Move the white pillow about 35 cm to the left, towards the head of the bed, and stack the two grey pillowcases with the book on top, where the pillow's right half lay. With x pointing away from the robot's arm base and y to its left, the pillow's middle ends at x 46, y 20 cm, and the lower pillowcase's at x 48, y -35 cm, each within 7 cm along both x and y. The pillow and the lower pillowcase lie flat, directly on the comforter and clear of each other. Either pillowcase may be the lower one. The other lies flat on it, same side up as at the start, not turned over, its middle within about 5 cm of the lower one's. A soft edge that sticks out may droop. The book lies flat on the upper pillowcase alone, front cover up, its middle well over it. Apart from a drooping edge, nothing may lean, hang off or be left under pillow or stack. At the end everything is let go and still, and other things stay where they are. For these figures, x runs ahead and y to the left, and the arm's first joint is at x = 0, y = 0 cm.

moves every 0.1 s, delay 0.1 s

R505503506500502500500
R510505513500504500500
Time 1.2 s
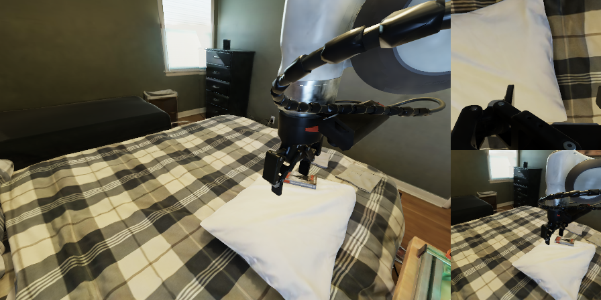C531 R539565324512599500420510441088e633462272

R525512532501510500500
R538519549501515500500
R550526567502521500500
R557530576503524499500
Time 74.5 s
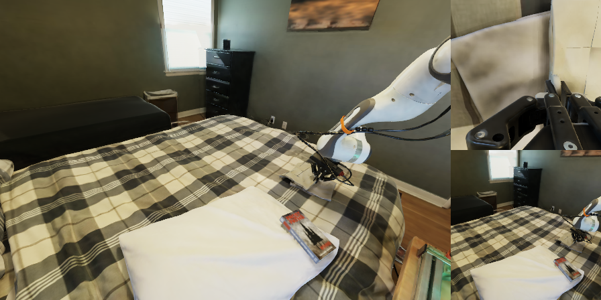C531 R627650429490599513441484579010e634500348

R505512496500499500491
R505512496
R505512496
R505512496
R505512496
R505510496
R505509496
R505504496
R505499496
R506490495
R507481494
R508469491
R510459488
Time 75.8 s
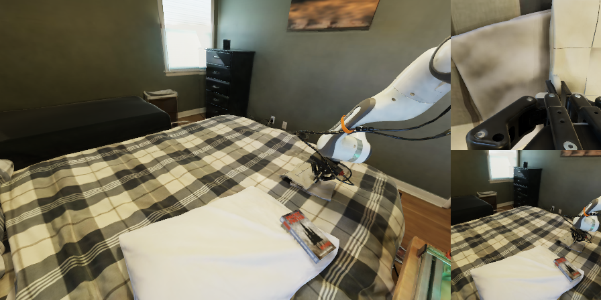C531 R627648430490599513441483579009e634498347

R509460486
R508464484
R506475484
R505484485
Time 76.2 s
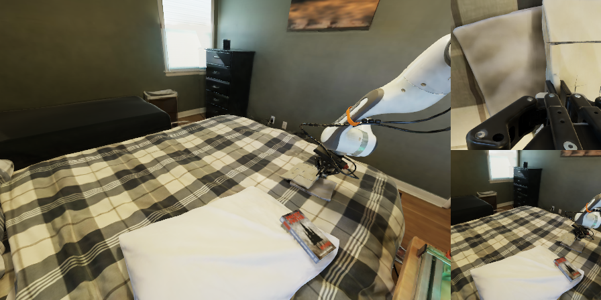C531 R629640430490599514441483579009e635493343

R504490486
R504493487
R504493488
R504493489
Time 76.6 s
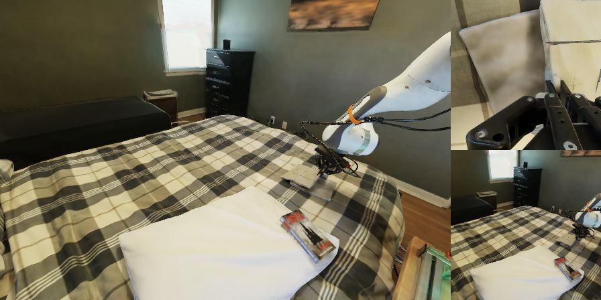C531 R629639429490599513441483579009e635492342

R504492490
R504492490
R504492490
R504492490
R504492490
R503492491
R502493494
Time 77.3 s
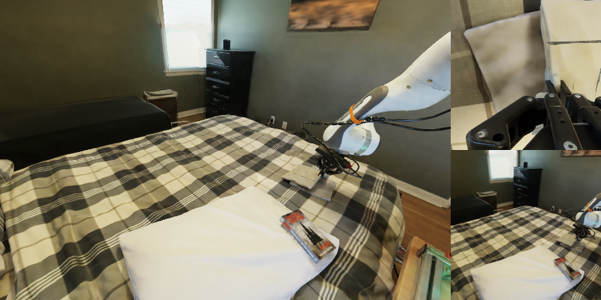C531 R629639428490599513441484579009e635491342

R500496496
R498498499
R498501500
R497502501
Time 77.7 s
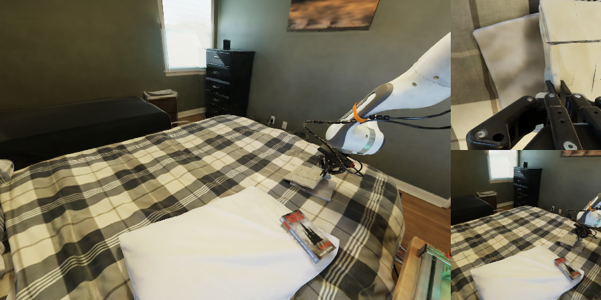C531 R630637426490599513441484579009e636489340

R497502502
R497502502
R498502502
R498502502
R498502502
R497502502
R497502503
R498502503
R498502503
R501501500
R503500497
R510499490
R516498484
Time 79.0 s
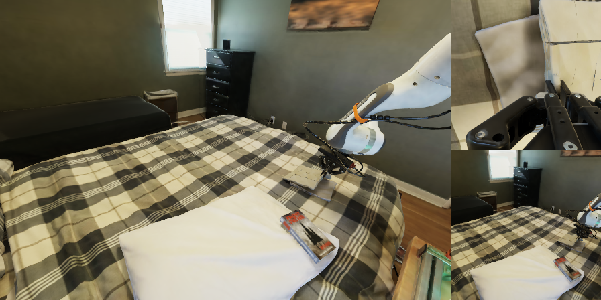C531 R631637425490599512441484579009e637489339

R519503480
R519508480
R517514482
R514518485503500500491
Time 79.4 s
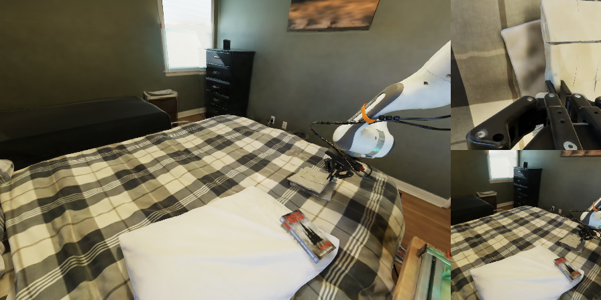C531 R637638418490599510440486579009e640487338

R510517491504500500491
R506515496504501500491
R503512502503501500491
R501510505503501500491
